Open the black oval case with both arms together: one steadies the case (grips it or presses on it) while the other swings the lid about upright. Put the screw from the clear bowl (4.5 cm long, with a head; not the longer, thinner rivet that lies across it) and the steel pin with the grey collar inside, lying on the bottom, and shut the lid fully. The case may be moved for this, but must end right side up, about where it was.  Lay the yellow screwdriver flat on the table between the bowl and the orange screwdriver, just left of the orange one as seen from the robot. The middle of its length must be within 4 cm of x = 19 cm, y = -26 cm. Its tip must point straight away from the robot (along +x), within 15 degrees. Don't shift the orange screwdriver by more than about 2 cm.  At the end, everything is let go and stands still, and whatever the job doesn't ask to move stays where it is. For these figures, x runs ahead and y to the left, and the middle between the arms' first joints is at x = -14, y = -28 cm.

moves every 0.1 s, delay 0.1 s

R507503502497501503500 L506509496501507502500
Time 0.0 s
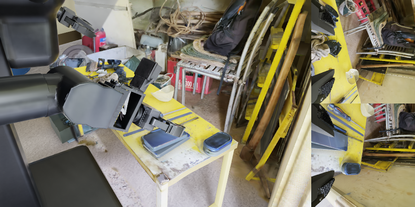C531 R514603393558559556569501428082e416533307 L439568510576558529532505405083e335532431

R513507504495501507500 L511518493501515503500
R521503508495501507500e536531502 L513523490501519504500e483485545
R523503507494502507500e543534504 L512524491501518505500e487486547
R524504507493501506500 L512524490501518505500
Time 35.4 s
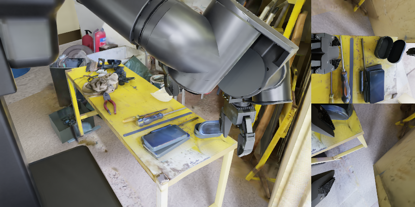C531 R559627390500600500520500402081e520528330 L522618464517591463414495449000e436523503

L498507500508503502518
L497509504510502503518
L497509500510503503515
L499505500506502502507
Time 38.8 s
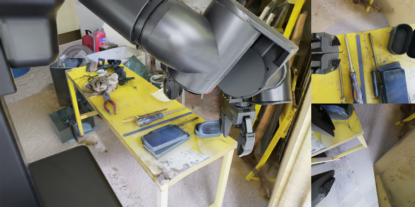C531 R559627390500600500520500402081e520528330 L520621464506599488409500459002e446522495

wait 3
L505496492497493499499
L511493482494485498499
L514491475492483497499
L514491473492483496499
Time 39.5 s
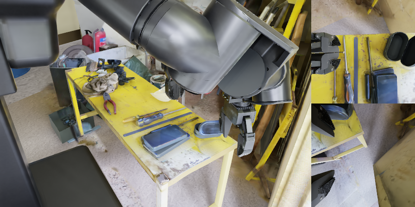C531 R559627390500600500520500402081e520528330 L522620461510598485415500447002e446525493

L513491475492482497499
L513491473492482497499
L515492473492482497499
L514494474491483497499
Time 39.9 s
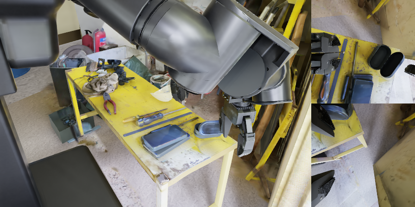C531 R559627390500600500520500402081e520528330 L528617452520596479432498427002e446531487

L514495474491483497499
L514497477492482497499
L515498475491482497499
L515499475491482497499
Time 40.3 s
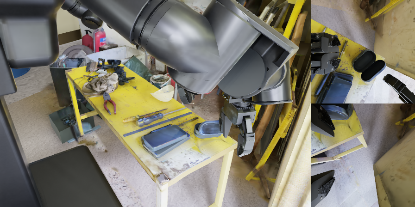C531 R559627390500600500520500402081e520528330 L535615444530592476452493413002e444540478

L516501477491482497499
L516502477491482497499e499506488
L517503479491482497499
L518503482492482497499
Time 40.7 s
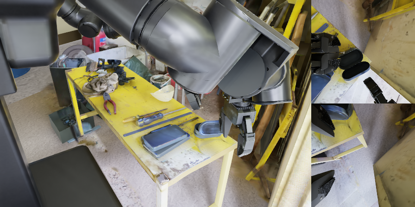C531 R559627390500600500520500402081e520528330 L541615435541588475475485404002e443545470

L518504481492482497499
L515506480493484498499
L507505487496491499499
L504508490498495499499
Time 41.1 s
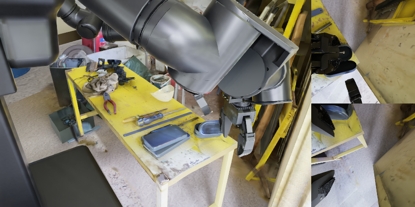C531 R559627390500600500520500402081e520528330 L548617429550584478498475403002e443546469

L507508492498495499499
L503511491499497500499
L503508495
L503506497
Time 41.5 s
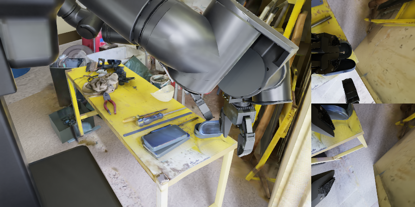C531 R559627390500600500520500402081e520528330 L550621426552583479503473404002e443546469

L502505497
L502504498
L501504497
L502504497
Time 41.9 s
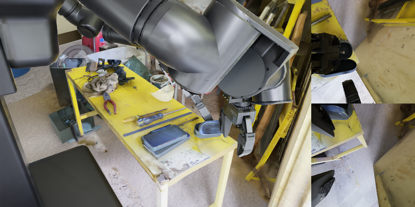C531 R559627390500600500520500402081e520528330 L550623425552583479503473404002e444545469

L502503497
L502502499
hold
L502498500
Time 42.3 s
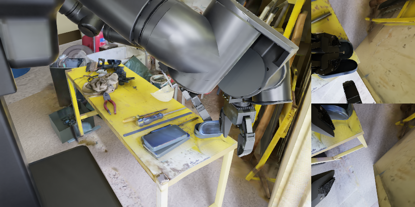C531 R559627390500600500520500402081e520528330 L550625424552583479503473404002e445544469

L502498499
L501498499
hold
hold
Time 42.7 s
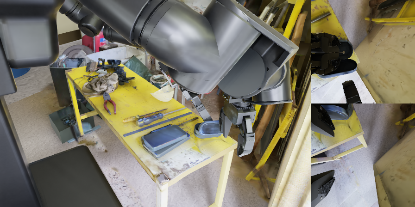C531 R559627390500600500520500402081e520528330 L550625424552583479503473404002e446544469

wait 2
L501500500500500500514
L500500500500500500509
L500500501500500500507
hold
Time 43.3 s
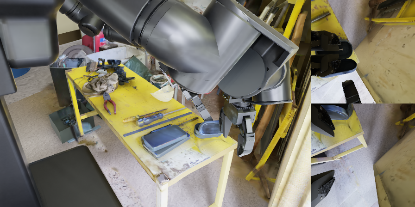C531 R559627390500600500520500402081e520528330 L550624424553582479503473404009e446543469

hold
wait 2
L498485505
L496469511
L490471520502504500500
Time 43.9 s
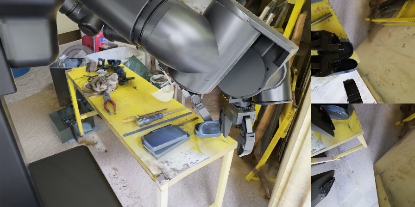C531 R559627390500600500520500402081e520528330 L549621425552583479503474404010e445543472

L482483525503508501500
L479493526504508502500
L478495525504509502500
L476497524504510503500
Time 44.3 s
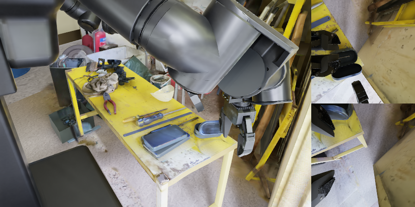C531 R559627390500600500520500402081e520528330 L542615434548585477494477403010e441541482

L474499527505510503500
L484499518504506501500
L483500518504507501500
L477500521504509502500e492487521
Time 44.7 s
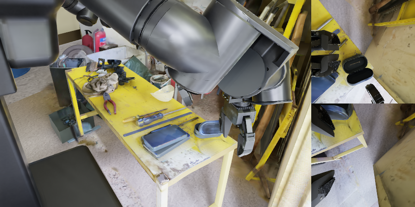C531 R559627390500600500520500402081e520528330 L533615442543587476483482403010e437538490

L474500530506510503500
L483499520504507502500
L484499518504507501510
L477500521504509502510
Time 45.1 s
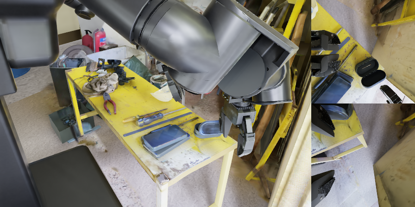C531 R559627390500600500520500402081e520528330 L525614451537590476472486405011e434533498

L473501529505510503508
L483500519504506502500
L484501520504506502500e491495509
L479502522504509502500
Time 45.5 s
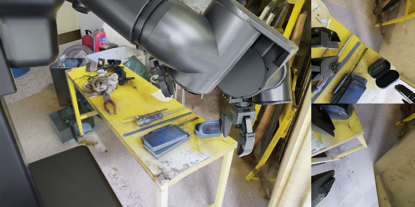C531 R559627390500600500520500402081e520528330 L516615459531592476462489408019e430528504

L476503531506510502500
L484502520504507501500
L485502520504506502500
L481503523504508502500
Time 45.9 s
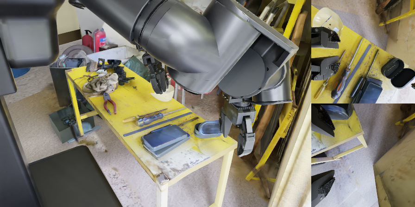C531 R559627390500600500520500402081e520528330 L508616468526594478452493413019e425525508

L478504531505510502500
L486503521503506501500
L487504521504506501500e491495506
L482505524504509502500
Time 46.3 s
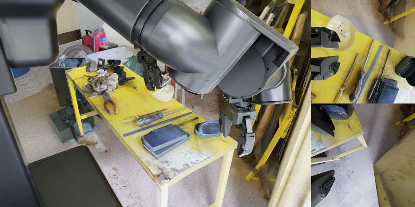C531 R559627390500600500520500402081e520528330 L501617477521596480443496418019e421520513

L478507531505510503500
L486504521504506502500
L486503520503506501500
L482504524503509502500
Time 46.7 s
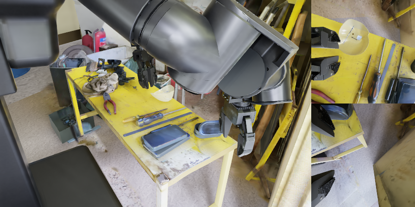C531 R559627390500600500520500402081e520528330 L494619486516597483434497425019e417516515

L477507533505509503500
L486504521504506501500e490498503
L486504521504506501500e488499503
L484505520503508502500
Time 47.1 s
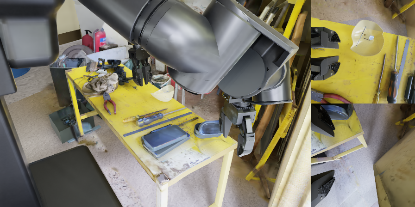C531 R559627390500600500520500402081e520528330 L487621496512598486426500432019e413513518

L482506523503507503500
L487504520503505502500
L492502514503504501500
L493502511502503500500
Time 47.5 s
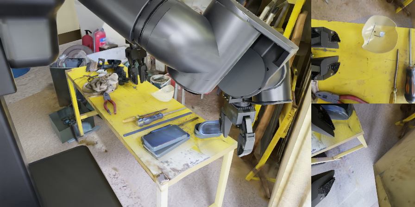C531 R559627390500600500520500402081e520528330 L481623504508599489421499439019e409512519

L494502510501503500500
L493502509501503501500
L495501508
L497501507501502500500
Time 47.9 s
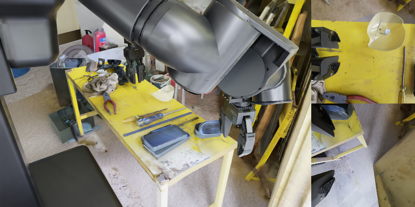C531 R559627390500600500520500402081e520528330 L478624507507599490418500443019e408511519

L497501506
L497501505501501500500
L497500505501502501500
L497500505
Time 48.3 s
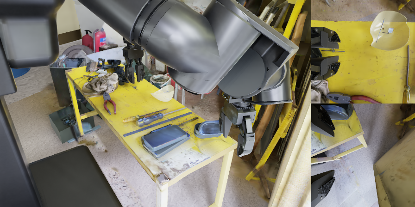C531 R559627390500600500520500402081e520528330 L477624509506599491417500444019e407510520

L499500504
L500500502
L500500501
hold
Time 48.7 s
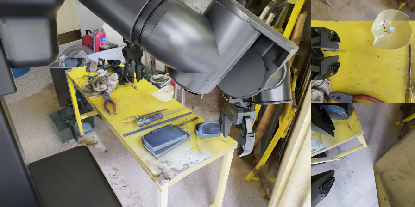C531 R559627390500600500520500402081e520528330 L476624510505599491416500445019e407510520

hold
L501511501501502500500
L501522502501503500500
L499523499
L497517498
L499512499
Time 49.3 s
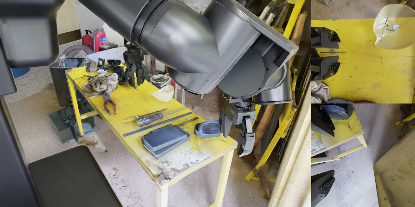C531 R559627390500600500520500402081e520528330 L477630511505600492415500447019e409513519

L499512498
L499508498500500500480
L499504498500501500480
L500502498500501500487
